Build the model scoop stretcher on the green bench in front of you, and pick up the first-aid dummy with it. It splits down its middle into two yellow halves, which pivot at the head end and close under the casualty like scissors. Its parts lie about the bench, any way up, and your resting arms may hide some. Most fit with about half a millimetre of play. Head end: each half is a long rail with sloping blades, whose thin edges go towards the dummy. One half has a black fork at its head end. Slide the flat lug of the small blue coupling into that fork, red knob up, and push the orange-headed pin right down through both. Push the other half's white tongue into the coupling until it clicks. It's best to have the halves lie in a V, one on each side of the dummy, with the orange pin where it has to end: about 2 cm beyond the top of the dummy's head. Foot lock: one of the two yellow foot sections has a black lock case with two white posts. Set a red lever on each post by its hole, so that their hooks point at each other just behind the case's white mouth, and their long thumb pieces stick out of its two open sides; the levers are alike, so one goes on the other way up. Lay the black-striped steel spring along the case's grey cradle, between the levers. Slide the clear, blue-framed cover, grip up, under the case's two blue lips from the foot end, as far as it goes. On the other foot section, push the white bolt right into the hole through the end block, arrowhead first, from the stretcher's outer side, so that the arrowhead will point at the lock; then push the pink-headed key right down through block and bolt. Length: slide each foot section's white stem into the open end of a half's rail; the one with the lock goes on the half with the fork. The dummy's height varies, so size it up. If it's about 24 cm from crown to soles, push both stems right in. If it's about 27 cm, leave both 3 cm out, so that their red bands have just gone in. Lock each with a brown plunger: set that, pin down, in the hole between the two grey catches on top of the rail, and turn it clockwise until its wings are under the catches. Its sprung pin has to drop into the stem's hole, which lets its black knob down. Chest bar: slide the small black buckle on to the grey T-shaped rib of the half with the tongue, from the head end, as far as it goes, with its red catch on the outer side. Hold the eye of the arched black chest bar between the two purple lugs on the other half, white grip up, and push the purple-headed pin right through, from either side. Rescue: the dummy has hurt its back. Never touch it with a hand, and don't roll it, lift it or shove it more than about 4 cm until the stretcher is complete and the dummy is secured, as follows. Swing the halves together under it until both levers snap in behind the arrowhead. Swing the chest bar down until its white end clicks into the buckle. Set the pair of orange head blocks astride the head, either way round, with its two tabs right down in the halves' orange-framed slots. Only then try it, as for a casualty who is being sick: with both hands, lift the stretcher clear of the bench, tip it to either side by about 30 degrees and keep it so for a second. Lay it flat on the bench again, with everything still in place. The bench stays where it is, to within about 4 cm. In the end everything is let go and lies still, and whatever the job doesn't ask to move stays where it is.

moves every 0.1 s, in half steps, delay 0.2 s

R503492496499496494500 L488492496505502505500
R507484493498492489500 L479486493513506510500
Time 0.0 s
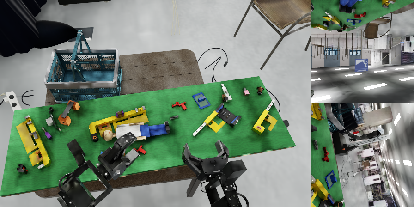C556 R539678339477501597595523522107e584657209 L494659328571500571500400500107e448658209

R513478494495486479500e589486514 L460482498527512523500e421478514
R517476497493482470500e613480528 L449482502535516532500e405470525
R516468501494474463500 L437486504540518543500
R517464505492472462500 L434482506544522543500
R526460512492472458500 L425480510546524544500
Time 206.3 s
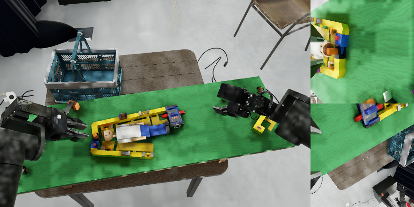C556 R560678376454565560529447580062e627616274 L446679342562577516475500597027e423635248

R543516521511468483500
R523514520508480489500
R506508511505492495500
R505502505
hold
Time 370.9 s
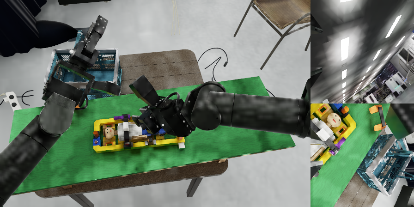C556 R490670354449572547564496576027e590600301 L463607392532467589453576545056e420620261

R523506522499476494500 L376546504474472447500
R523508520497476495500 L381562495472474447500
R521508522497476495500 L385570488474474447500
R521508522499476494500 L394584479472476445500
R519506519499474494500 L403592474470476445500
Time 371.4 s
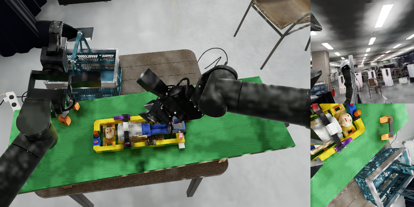C556 R494672359442575532545496589027e591596302 L432618394495483598487598516062e418625255

R518508517499474496500e489500502 L416596466470480447500
R517510519499476496500e488506502 L427600462470482445500
R514512514497476495500 L439604454470484445500
R514514514497476495500 L451604450470484445500
R514514514499476496500 L468602444471488443500
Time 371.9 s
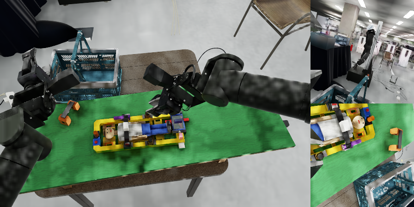C556 R499674362440578516522497597027e588594303 L411642386478517596535593491062e417630248

R512512514499478496500 L481598442473490441500
R510512512499480496500 L496590439473492441500
R509514509499482496500 L506586436473494441500
R507518507497482495500 L523572435477496442500
R505518505497484495500 L533564432477498440500
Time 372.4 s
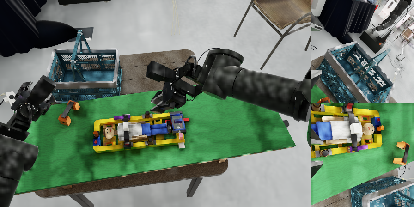C556 R501676365440580502501499600027e582596303 L407666372489551585578558476062e416635241

R503516505498490498500 L544548438481500442500
R502516502500492498500 L547534445482502447500
R500516500500492498500 L542522462488502460500
R498516500498494498500 L528516478492500472500
R500512500 L518510489496500485500
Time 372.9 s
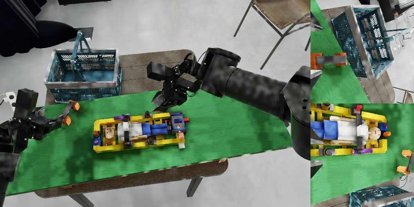C556 R502679367442581494490500600027e576599303 L418678358518564575595509469062e416638234

R500508498 L505506495
R502504498 L502504498
R502504498
R502504498
R500504498
R500504498
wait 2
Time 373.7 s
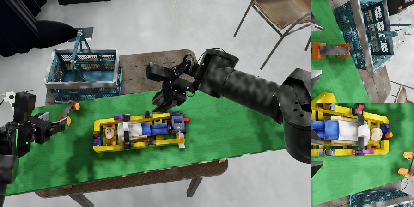C556 R502680367443582493489501599027e573600303 L421680356524564573595500469062e417639233

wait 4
L501518506500500500494
L502538511500500500494
L509544518
L512538524
L510522526
L509514522
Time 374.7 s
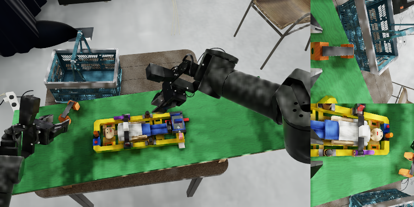C556 R502680367443582493488501599027e573600303 L421687358524564573595499469057e419640235

L506504513500502500460
L505500505500502500460
L500496502502500502460
L500498502502500502469
L500498502500502500469
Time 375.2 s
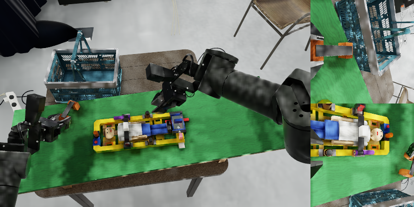C556 R502680367443582493488501599027e573600303 L422690361524564573595499469032e421640238

L500498502500502500469
hold
hold
hold
hold
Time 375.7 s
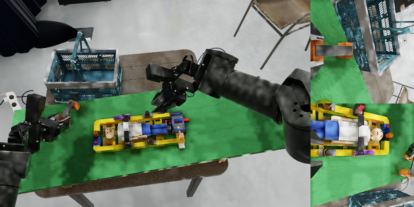C556 R502680367443582493488501599027e573600303 L422690361525564573595499468032e421640238

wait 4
L507480497500496500490
L511458494
L542444480502486498490
L562444465500476500490
L603458450501476496490
L614466443501476496490
L623480439501476496490
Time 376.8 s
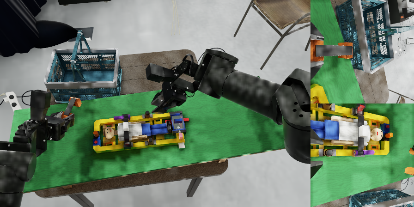C556 R502680367443582493488501599027e573600303 L431679357514564575598501481032e425645234

L623486441501474496490
L610504445501474494490
L597516451501476494490e596528459
L564532468499484496490e544514465
L535540481499494496490
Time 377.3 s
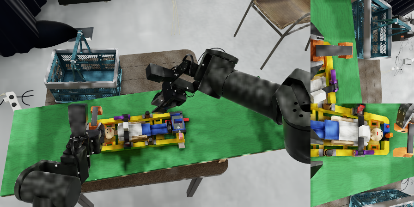C556 R502680367443582493488501599027e573600303 L457675344495563577600501506032e450657226

L509528491
L505516493
hold
hold
L500506498
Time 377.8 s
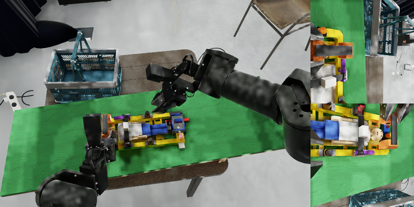C556 R502680367443582493488501599027e573600303 L463680340493563577599499511032e455659221

L500510498
L500518498
L500524498e464496494
L501526496e456494495
L494526497
L500514500
